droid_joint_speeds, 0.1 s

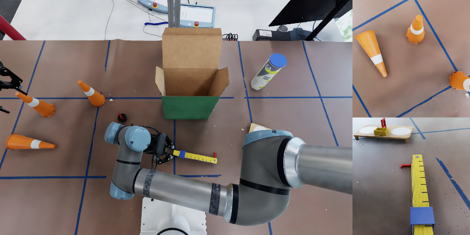R joints 15 -14 46 -129 98 173, 303 -10 18, -15 -74 -66, -98 20 -1, 23. L joints -69 -96 -131 -64 -132 -89, 426 491 323, 0 0 -100, 86 -51 0, 68. Camera 188 -8 796, 35 -1 -94, -2 -100 1

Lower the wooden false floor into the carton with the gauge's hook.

[0.01, 0.01, 0.07, -0.09, 0.00, -0.01, 1.00, 0.00, 0.00, 0.00, 0.00, 0.00, 0.00, 0.22]
